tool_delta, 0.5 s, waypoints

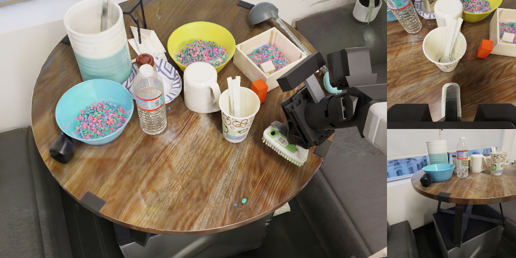R 204 675 444, -43 78 44, 74 3 67, 17. Camera 792, 0 82 57, 100 0 0

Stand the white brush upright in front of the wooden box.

R506585548504504489483
